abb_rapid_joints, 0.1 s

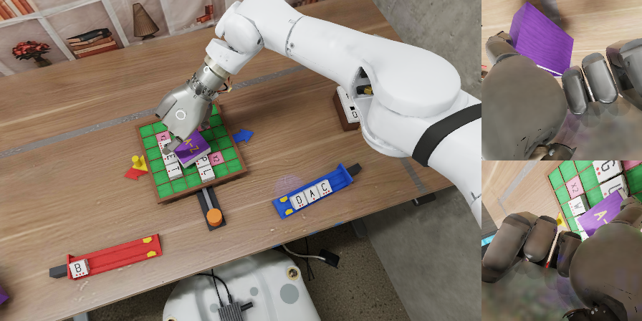R joints 24 -18 -93 -44 -108 49 -59, 594 -2 120, 48 14 -87, 28 -96 0, 92, tips -77 -113 230, -74 -222 229, -30 -138 133, -6 -138 135, 8 -150 123. L joints 109 68 -22 -88 2 -21 8, 408 501 65, 19 -36 -91, 88 48 0, 82, tips -77 119 221, -81 221 220, -35 150 122, -17 156 123, 5 158 114. Camera 173 11 783, 41 -15 -90, -35 -94 0
T_ROB_R: MoveAbsJ [24.4,-17.9,-93.5,-44.0,-108.1,49.5,-59.3], vmax, fine, tool0;
T_ROB_R: g_MoveTo 91.5;
T_ROB_R: Set_thumb [-77.3,-112.8,229.7];
T_ROB_R: Set_index [-74.2,-222.4,228.6];
T_ROB_R: Set_middle [-29.9,-138.2,133.4];
T_ROB_R: Set_ring [-6.2,-138.3,134.7];
T_ROB_R: Set_little [7.8,-149.8,123.4];
T_ROB_L: MoveAbsJ [108.6,67.5,-22.0,-87.5,1.9,-21.1,7.6], vmax, fine, tool0;
T_ROB_L: g_MoveTo 82.3;
T_ROB_L: Set_thumb [-77.3,119.5,221.3];
T_ROB_L: Set_index [-80.9,220.9,220.4];
T_ROB_L: Set_middle [-35.1,150.2,122.3];
T_ROB_L: Set_ring [-16.6,155.7,122.7];
T_ROB_L: Set_little [4.8,158.2,113.9];

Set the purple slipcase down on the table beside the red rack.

T_ROB_R: g_MoveTo 94.2;
T_ROB_R: Set_thumb [-77.3,-112.9,229.7];
T_ROB_R: Set_index [-74.2,-222.2,228.7];
T_ROB_L: MoveAbsJ [115.6,71.3,-29.6,-103.4,5.2,-1.9,2.8], vmax, fine, tool0;
T_ROB_L: g_MoveTo 76.4;
T_ROB_L: Set_index [-81.0,221.1,220.3];
